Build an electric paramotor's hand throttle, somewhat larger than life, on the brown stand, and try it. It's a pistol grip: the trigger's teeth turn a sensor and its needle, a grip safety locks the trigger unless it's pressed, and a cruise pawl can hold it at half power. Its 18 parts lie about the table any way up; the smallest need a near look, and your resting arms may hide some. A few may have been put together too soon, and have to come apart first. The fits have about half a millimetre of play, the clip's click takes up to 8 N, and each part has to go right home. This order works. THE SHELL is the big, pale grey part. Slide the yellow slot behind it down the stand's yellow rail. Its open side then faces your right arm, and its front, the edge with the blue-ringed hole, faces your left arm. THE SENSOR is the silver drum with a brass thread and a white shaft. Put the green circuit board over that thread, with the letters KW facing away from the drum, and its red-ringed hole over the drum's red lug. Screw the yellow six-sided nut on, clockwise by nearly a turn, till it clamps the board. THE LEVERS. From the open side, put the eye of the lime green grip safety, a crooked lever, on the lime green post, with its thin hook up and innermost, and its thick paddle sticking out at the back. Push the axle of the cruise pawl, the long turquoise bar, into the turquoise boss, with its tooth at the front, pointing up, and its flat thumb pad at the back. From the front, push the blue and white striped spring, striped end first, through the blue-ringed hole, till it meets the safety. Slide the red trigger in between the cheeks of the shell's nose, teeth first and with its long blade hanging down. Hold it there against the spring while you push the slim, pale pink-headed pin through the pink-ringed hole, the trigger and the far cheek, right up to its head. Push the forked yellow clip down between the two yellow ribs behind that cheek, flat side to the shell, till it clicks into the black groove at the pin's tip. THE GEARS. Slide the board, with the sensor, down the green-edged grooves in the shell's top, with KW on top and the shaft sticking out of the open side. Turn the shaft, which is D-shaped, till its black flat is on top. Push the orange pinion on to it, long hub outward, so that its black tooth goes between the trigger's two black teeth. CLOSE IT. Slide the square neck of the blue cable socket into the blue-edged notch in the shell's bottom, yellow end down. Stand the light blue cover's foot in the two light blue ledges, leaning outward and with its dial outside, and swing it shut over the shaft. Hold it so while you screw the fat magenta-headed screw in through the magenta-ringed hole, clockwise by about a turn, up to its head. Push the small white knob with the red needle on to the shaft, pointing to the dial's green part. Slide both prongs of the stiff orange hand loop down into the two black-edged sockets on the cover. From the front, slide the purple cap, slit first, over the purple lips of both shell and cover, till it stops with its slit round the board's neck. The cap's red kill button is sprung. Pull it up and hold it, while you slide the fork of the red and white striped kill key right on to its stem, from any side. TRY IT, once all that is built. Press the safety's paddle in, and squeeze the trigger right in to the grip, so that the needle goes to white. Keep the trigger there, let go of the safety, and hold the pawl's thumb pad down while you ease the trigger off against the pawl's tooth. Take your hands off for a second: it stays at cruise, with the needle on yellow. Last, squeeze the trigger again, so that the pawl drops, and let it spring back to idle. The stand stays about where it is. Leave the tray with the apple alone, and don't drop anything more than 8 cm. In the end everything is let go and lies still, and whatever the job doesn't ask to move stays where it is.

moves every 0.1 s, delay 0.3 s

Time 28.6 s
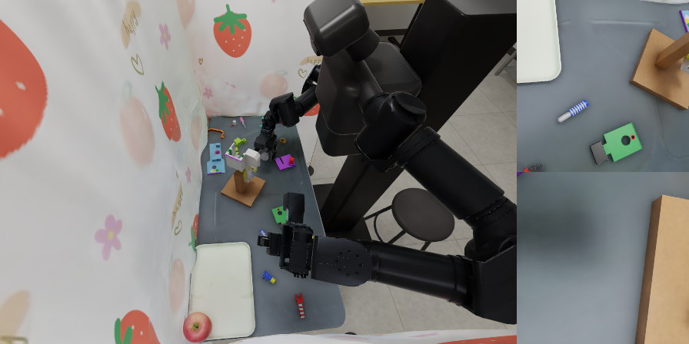C556 R510736433492597476406500534062e578663487 L513678310476590538597526499059e608607279

R500500500500500500462
R500500500500500500462
R500500500500500500462
hold
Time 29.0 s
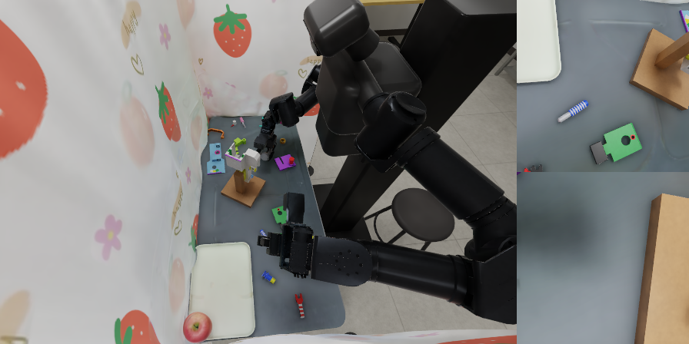C556 R509736433491597476406500534040e578663487 L513678310476590538597526499059e608607279

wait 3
R501485497 L502504513506499503494
R501471494 L504509527511497505494
R499470492 L506510526511497503500
R501477483 L506509527511497503500
R504480474 L505509529513496504500
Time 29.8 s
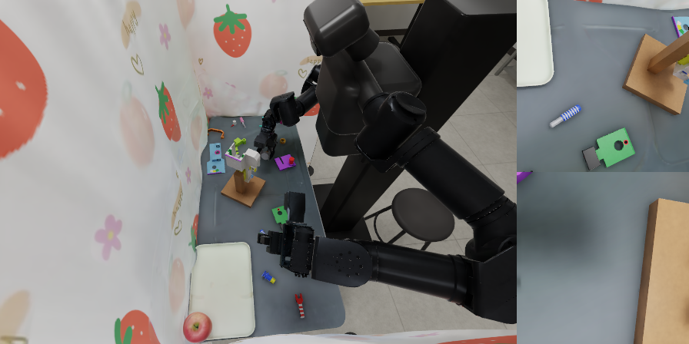C556 R510733432492597476406501535040e577663487 L513679314473587542596529502056e609607280

R504482471 L507509527512497504500
R502485473496500500490e503507477 L507510527512497504500
R502488474494502499490e512506474 L507512531514496505500
R505494481495504498490 L506510525511497503500
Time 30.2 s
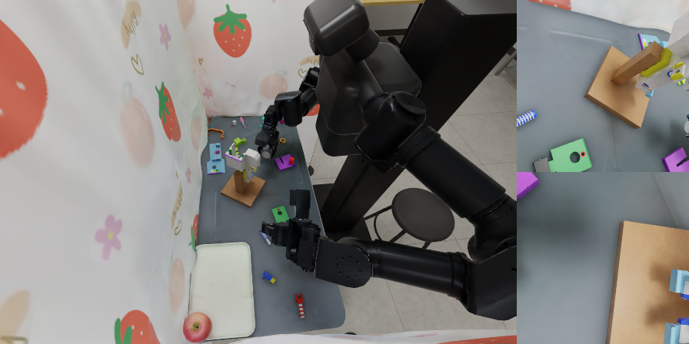C556 R512723425492597477406501535040e574665485 L514682325465576555593534512053e612609282

R504496489492505498490 L507510525510497503500
R502497492488507497490 L506510530513496505500e502516506
R502498496491507497490 L507510525511498503500e502515506
R502498496490507497490 L506510525511497504500
